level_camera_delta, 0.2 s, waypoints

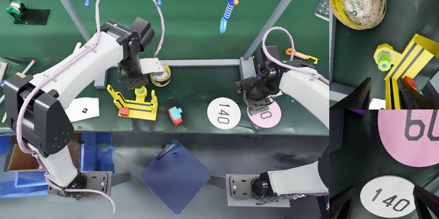R 289 658 240, -1 100 6, 32 6 -94, 75. L -106 607 295, 1 100 2, 35 1 -93, 34. Camera 715, -1 95 30, 100 2 0

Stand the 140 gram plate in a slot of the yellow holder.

R499514490494500500501 L500500500500500500501
